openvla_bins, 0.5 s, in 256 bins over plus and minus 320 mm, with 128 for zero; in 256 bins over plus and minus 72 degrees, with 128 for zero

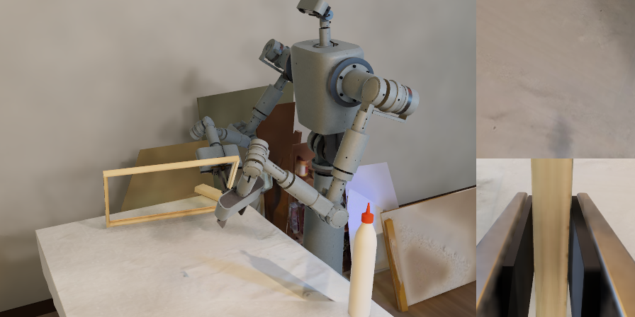R -36 107 1870, 26 80 -54, -95 11 -29, 12. L -24 182 1660, -21 51 84, 75 -46 47, 70. Camera 875, 0 -94 -34

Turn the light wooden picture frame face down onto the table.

120 123 122 100 129 119 0 125 118 133 135 135 151 187
